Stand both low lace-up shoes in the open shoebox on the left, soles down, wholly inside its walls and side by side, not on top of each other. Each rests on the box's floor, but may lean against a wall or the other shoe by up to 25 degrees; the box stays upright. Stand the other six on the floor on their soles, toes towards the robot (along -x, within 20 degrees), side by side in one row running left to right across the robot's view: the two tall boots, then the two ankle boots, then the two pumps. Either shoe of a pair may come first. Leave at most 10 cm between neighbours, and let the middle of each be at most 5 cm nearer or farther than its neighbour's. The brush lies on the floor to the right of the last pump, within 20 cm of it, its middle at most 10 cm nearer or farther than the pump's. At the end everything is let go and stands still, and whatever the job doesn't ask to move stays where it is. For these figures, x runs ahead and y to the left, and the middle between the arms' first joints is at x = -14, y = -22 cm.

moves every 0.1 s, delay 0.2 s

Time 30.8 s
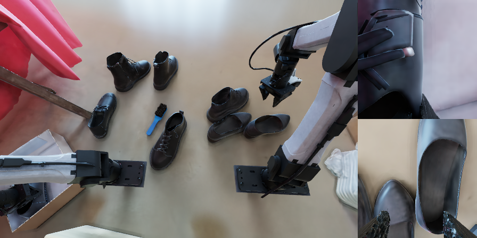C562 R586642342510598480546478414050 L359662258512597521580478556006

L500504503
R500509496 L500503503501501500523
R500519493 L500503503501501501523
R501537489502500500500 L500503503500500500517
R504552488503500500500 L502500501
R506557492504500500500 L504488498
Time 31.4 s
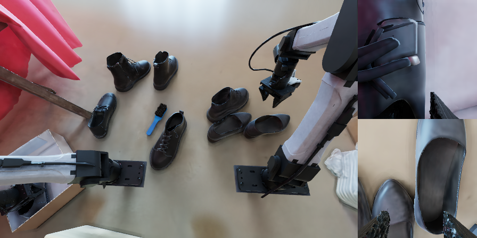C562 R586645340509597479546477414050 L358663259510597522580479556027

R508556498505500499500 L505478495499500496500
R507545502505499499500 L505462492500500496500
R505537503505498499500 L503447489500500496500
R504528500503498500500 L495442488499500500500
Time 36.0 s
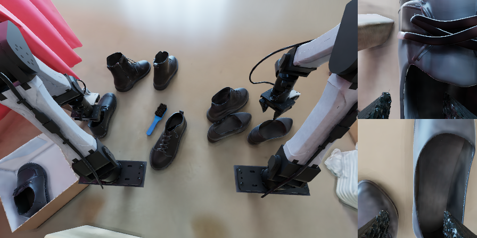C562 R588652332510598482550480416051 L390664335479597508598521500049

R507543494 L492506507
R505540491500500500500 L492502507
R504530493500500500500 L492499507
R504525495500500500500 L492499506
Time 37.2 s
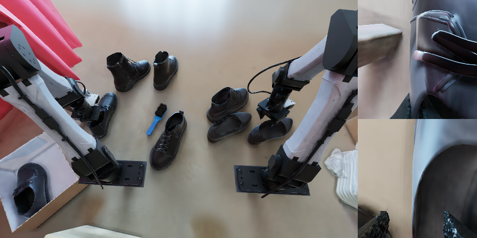C562 R589666329510598482550479416051 L387665338477597511597523499007

R501502502 L504502497499501499494
L504502497499501499495
R500500500499500500460 L503502497
R500500498499500500460 L503502497
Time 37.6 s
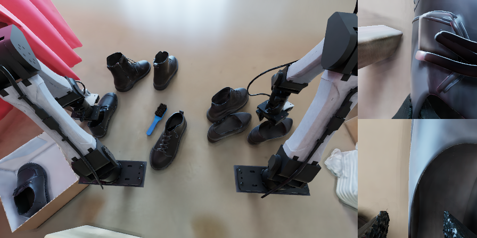C562 R589667329510598482550480416051 L387665338477597511597523499006

R500500498499500500467 L503502497
R500499499499500500487 L503502497
L503502497
L503502497
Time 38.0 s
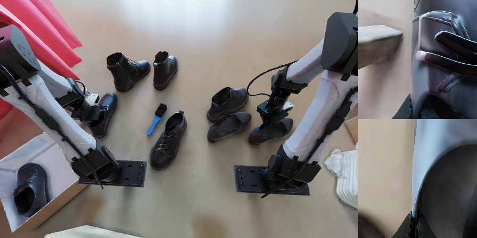C562 R589667329510598482550480416004 L387665338477597511597523499006

L502502497
L502502497
L502502497
L505493493498500499495
L507484490497500499495
R499490497 L509470486497500499495
R498481496498500500497 L511457482497499498495
R498467494497500501497 L504452494501498500495
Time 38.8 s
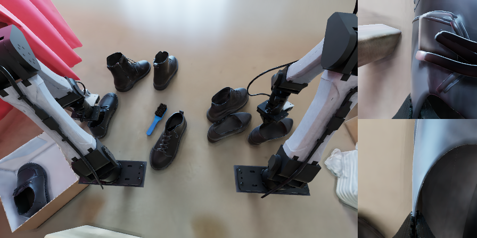C562 R589667329510598482550479416003 L389665335479597508598521497006

R499453496 L495451510507497504495
R502451505502500499497 L490462517509497505495
R504456512505500498497 L491472516508497504495
R504471509504500498497 L493479514507497503495
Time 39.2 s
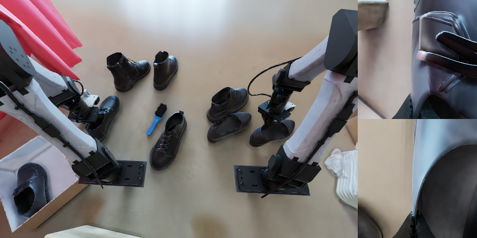C562 R589659326508597478550477417003 L392656330481598505598519495006

R502482504 L492480515507497503495
R501486502 L491479516508496504495
R502487503 L490479517508496504495
R502487505503500498497 L490480516507497504495
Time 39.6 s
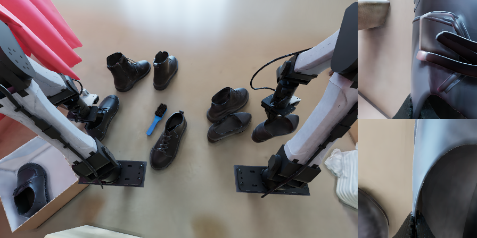C562 R589655327509597479550477417003 L393656330481598504598519494006

R502487505503500498497 L492485514506497503495
R502489505503500498497 L494491511504497502495
R502492504 L496495508503497501495
R501497502 L498497505
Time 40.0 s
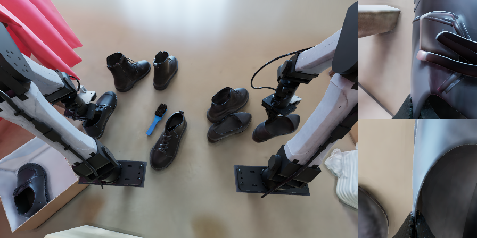C562 R589653328510598480550478416003 L391652332479597508598521497006

L499498503
L499499502
L500499502
hold
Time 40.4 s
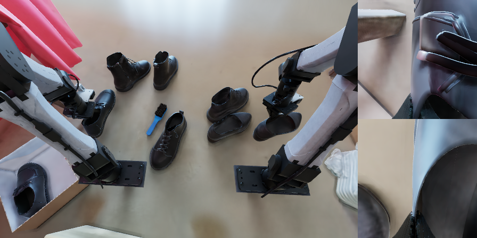C562 R590652328510598481550478416003 L390651333478597509598522499006

hold
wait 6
R499500494501506500497 L498493491501497498495
R499501486502512501497 L496485481502494496495
R497502471503526501497 L496479470503491492495
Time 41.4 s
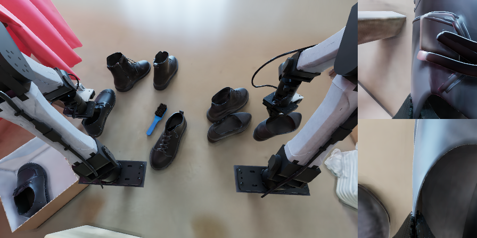C562 R590652328510598481550478416003 L391651333478597509598522499006

R496503458503537501497 L499479460502489489495
R494505451504546502497 L508486455500490486495
R492506452505551502497 L516493455497493484495
R493508457505549501497 L519495459497495483495
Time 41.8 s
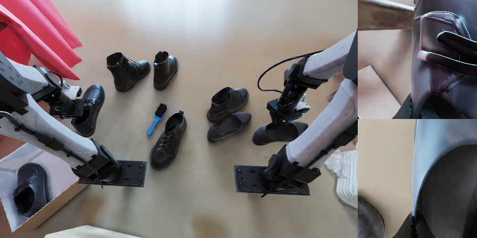C562 R590651316506597478523477405003 L385639327478597514597520514006

R493510463505545501497 L518495461497495484495
R494515471505537501497 L515492464498495486495
R495518475504530501497 L512489467499496488495
R495520485504520502497 L509487469499497491495
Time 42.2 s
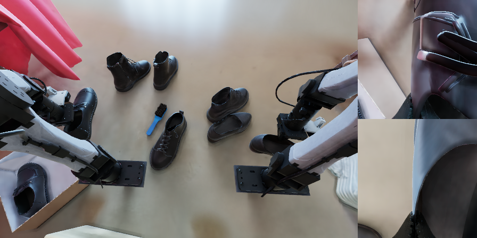C562 R591653302497598479478479405003 L386634316486598511596511524006

R495521492504512502497 L506486471499497493495
R494523498504506502497 L500482471498497497495
R491525497502503504497 L495479471497497500495
R487524494500502505497 L486474466493496509495
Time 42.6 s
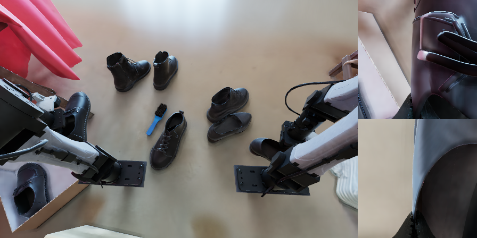C562 R593656298497598482463482409003 L385629306488599509594509532006

R486522492499502506497 L477470459488495517495
R486517492499502506497 L470480447485486519495
R487513493500502506497 L464491437484478518495
R487509494500502505497 L465512433486473509495
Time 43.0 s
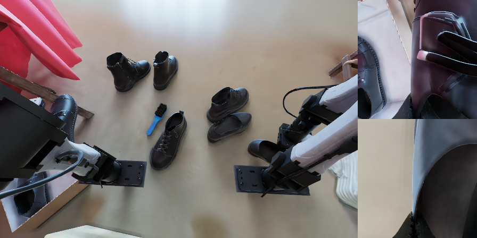C562 R592661298496598481462480409003 L378618294471596500587527541006

R487508493500502505497 L467527434489472503495
R486508492500502506497 L474540448493478494495
R486508492500502506497 L480546461497483487495
R488507493500501505497 L484539475500490486495
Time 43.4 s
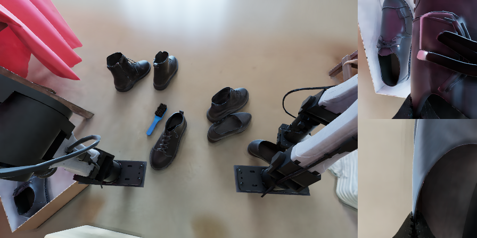C562 R592662298495598481462481409003 L370622276470594483573534559006

R493504496500501503497 L481527484502493490495
R497502500 L483514493502497496495
L490510498502500497495
L498510500502501497495
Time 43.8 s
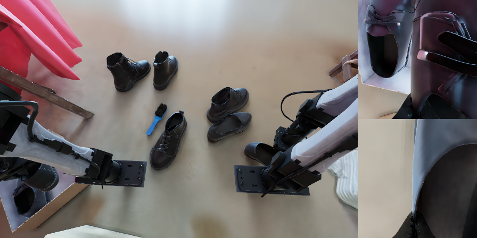C562 R589663296491598481462479410003 L366630269484596479570526567006

L500511499502501496495
L501511499501501496495
L501511498501501496495
L501509499501501497495
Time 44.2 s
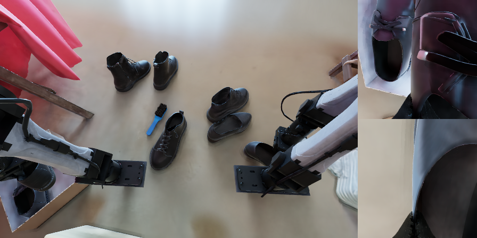C562 R589663296491598481462479410003 L366630269484597481569525568006

L499505500
L498502500
hold
hold
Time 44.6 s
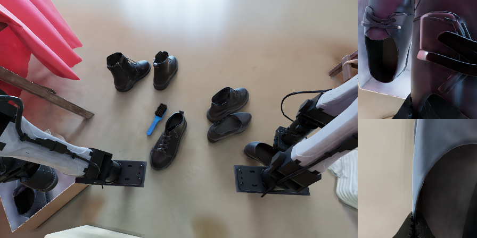C562 R589663296491598481462479410003 L366632269486597482570523567006

hold
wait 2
R500504499 L499503498
R500507499 L497506497499499500495
R501510500 L497510497
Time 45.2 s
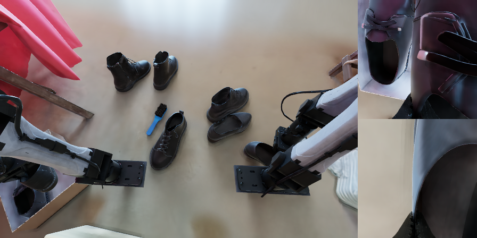C562 R589664296491598481462479410003 L366632269486597482571523567006

R503510503 L497512499500499501495
R504507504 L495513501
R504504504 L495515503500499502495
R504502504502500498534 L495518506
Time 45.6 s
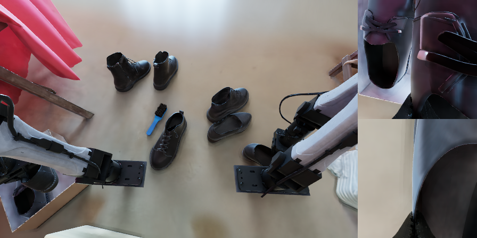C562 R588667295489597479462477410003 L364635268485597482570523568006

R503501503502500499534 L493519509499499502495
R503501503501500499522 L494520509500499503495
R503501503 L493520510501499504495
R502490502500500500500 L496523507503499507495
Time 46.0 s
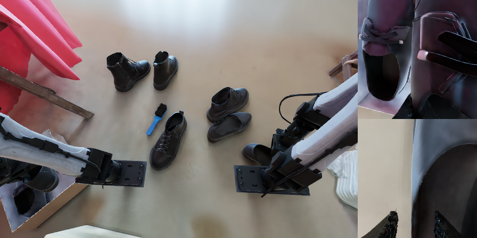C562 R588667295490597480462477410036 L361641270484597482570524567006

R501479502 L497529506505500509495
R500467502498500501500 L501537503507500510495
R500458503498500502500 L503541502508501510495
R498456503497500503500 L505540501507501508495
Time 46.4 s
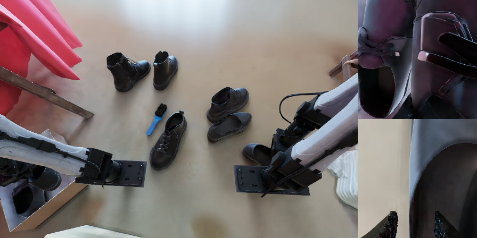C562 R588664295490597480462478410036 L361647270479597485568525569006

R494456500496501504500 L504535501507501508495
R480459503497498505500 L503526499505500506495
R467461507498495505500 L505522499502499503495
R446462515501487505500 L507518502501500500495
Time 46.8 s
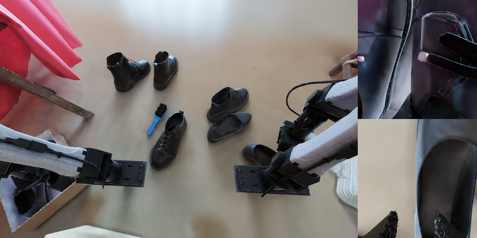C562 R590652298490598480461478411036 L364660269476597490567524570006

R432462521503483505500 L510517502
R424464525504479504506 L511512502
R422466526505479504506 L511507502
R421471529505478504505 L510505502
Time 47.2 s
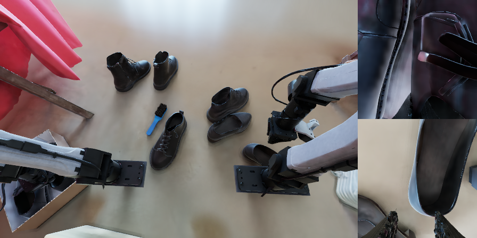C562 R568641306494598482488482402040 L364664269476597490567524570006

R421474530506477504500 L510505502
R419480530506474504500 L510505502
R419486527504473503500 L510505502
R419492524502472502500 L510504502
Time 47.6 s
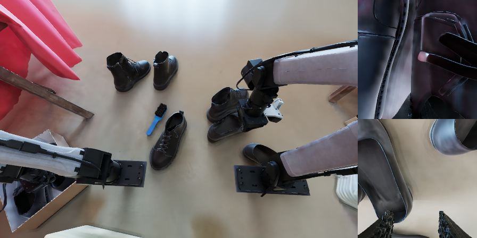C562 R544635315496599489516490402043 L364664269475596490567524570006

R419494525503471502500 L510504502
R420496524502470501500 L510504502501500497495
R422498523502468500500 L510504502501500497495
R424502522501467499500 L510504502501500497495
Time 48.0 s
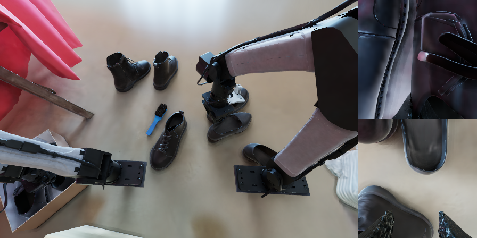C562 R517635324497600492546494412043 L364664269474596490567525570006

R426504520501465497500 L510504502501500497495
R429508520501465496500 L510504502501500497495
R430511519501465495500 L510504502501500497495
R437514518502469495500 L510504502501500497495
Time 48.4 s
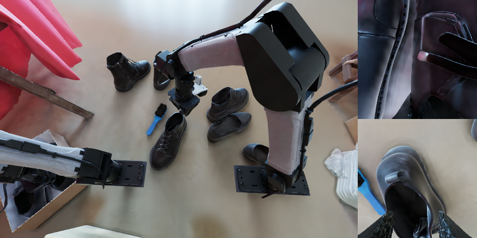C562 R485638333498600494575497434043 L364664269474596490567525570006

R442515516502472495500 L510504502501500497495
R457517512503479496500 L510504502501500497495
R467518510503485498500 L510504502501500497495
R486520501501490497500 L510504502501500497495
